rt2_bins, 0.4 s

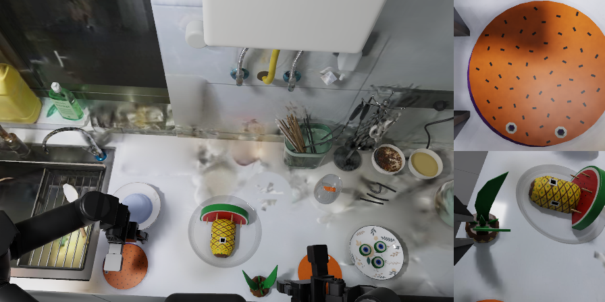R 207 -208 116, 25 47 -85, 19 -88 -43, 19. L 342 276 0, 0 0 -100, 0 100 0, 81. Camera 52 -26 1252, 45 0 -89, 5 -100 2

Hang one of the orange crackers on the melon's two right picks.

0 128 128 128 128 128 128 207 123 128 135 128 128 128 63
